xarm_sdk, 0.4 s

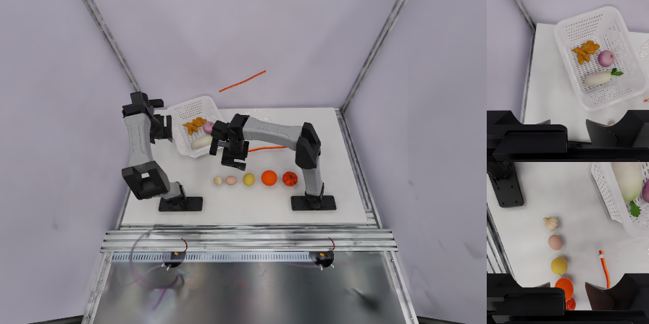R 146 6 147, 4 10 -99, 99 -13 3, 74. L 217 365 211, 41 3 -91, 9 -100 0, 74. Camera -339 -6 955, 51 2 -86, 0 -100 -2
right.set_servo_cartesian([146.2, 6.1, 147.1, 178.4, -5.8, 82.7])
right.set_gripper_position(846)
left.set_servo_cartesian([217.0, 364.9, 210.9, 179.8, -24.2, 5.0])
left.set_gripper_position(850)

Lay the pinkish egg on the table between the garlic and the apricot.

right.set_servo_cartesian([148.9, 5.3, 153.6, 178.2, -6.7, 82.2])
right.set_gripper_position(850)
left.set_servo_cartesian([217.1, 364.8, 210.8, 179.8, -24.2, 5.0])
